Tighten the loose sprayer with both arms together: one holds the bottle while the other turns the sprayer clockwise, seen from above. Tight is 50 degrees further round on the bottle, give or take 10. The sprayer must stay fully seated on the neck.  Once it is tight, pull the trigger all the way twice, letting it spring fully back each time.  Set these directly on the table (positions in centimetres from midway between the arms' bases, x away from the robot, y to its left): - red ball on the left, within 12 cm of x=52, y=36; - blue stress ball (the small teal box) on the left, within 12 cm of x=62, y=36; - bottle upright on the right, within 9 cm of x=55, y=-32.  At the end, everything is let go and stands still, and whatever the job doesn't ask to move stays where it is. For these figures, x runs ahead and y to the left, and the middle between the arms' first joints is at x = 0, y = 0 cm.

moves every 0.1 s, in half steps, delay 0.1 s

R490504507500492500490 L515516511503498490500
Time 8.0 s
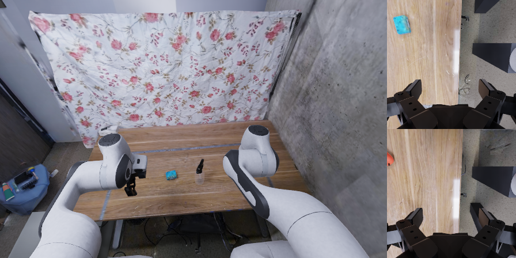C545 R553698358497600500508501400085e563613240 L430695348501600502509502400085e438614228

R479508517500486500490 L533530520505496480500
R464512528500480500494 L544546529506494472500
R458514532500474500500 L546546531506494472500
R458514532500474500500 L548542533508494472500
R460514532500474500500 L548542531508494472500
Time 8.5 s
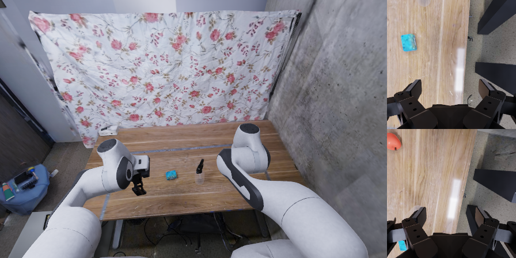C545 R545701363498600500525501403075e564610247 L439704353520598507515504401085e434611233

R460512532500474500500 L548544531508494470500
R458512532500474500500 L546546531508494470500
R458514532500474500500 L546546533508494472500
R458514534500476500500 L548544533508494472500
R458514534500476500500 L548542533508494472500
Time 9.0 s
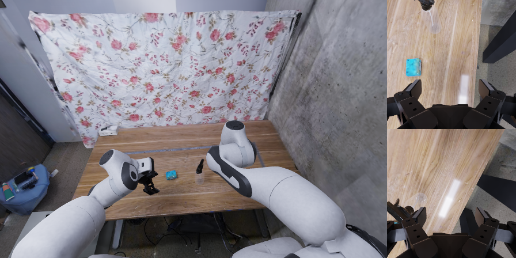C545 R535704371498600500548501413075e563607259 L452715361543589515522506403085e428608245

R458514532500474500500 L546544533508494470500
R460514530500474500500 L546544533508494470500
R460514532500474500500 L546544535510494473500
R460512532500474500500 L546542535510494473500
R460512530498476498500 L546542535508494472500
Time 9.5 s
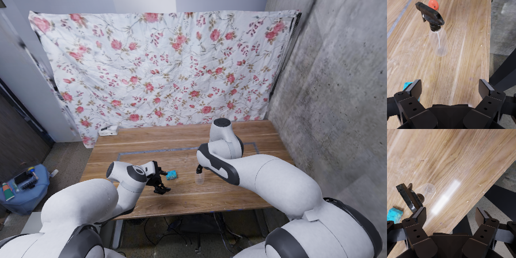C545 R524708379499600500568501427075e560605271 L464726368564573524529506404085e427606264

R466512528498478498500 L544542535508494470500
R468512526500480500500 L544542537508492472500
R472510524500480500500 L542540533508492474500
R471510522500482500500 L540538530507494476500
R471508520500484500500 L534532528507496478500
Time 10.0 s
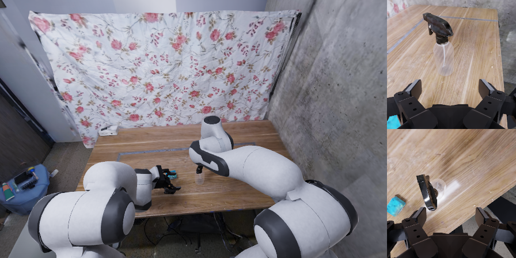C545 R516711386499600500582500442075e557606281 L476737376578554532536503407085e437609286

R475508521500484500500 L528532526507496480500
R479508519500484498500 L527526524505494482500
R481508517500486498500 L525524520505494484500
R487506509500492500500 L515516511505498490500
R492504508500494500500 L511512511502498492500
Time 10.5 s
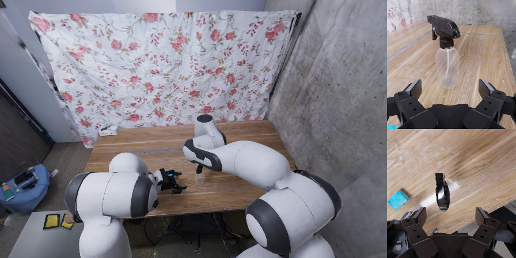C545 R509713390500600500589500454075e554607288 L484744381584539537539501408085e444615302

R489502509500494500500 L509510513502498492500
R487504509500494500500 L513512511502498492500
R492504508 L509514509
R494502506500496500500 L506508508502498496500
R494502506500494500500 L508506508502498494500
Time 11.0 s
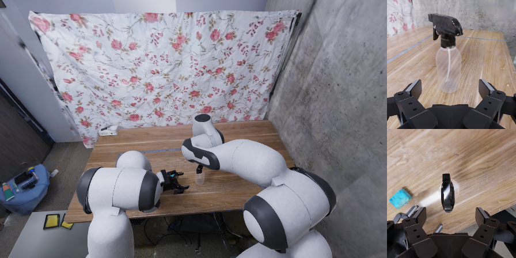C545 R507714392500600500591500458075e553607290 L486746383586534538541501409085e447619307

R492504508500494500500 L510512507502498492500
R492506508500494500500 L509512509502498494500
R494502506 L506506506
L500500504
hold
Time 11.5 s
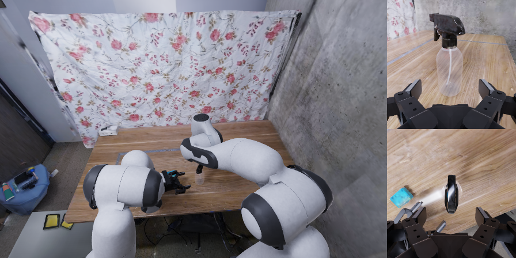C545 R506714393499600500592501462075e552607292 L488748384587530540542500409085e448621311

hold
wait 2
R500514498 L523508509
R498528498 L545514521
R498538500 L556524527
R496536502500502500500 L551524525
